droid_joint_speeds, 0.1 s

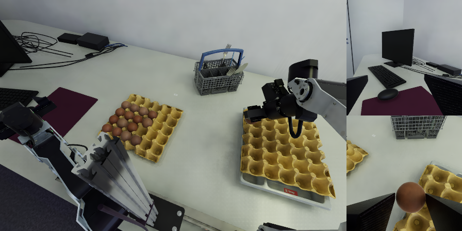R joints 7 85 70 -45 -12 -22, 362 -209 192, 42 27 -87, 53 -85 -1, 45. L joints 74 18 4 14 2 -3, 89 539 225, 34 94 -2, 94 -34 2, 88. Camera -61 -66 627, 58 22 -79, 35 -94 0

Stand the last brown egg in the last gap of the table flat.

[1.00, 0.79, 0.74, 0.02, 0.00, -0.08, 0.54, 0.00, 0.00, 0.00, 0.00, 0.00, 0.00, 0.00]
